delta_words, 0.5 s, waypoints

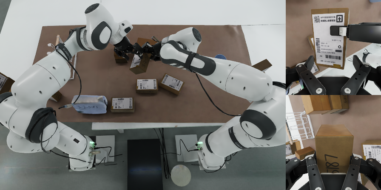R -3 875 593, -68 71 18, 69 70 -19, 55. L -51 834 545, 46 88 -13, 85 -48 -22, 88. Camera 1135, -1 93 37, 100 1 0

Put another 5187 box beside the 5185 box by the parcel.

R left 2 up 1 away 2 tipaway 0 close 41 L right 2 up 4 away 3 tipaway 1 cw 1 tipleft 2 open 1
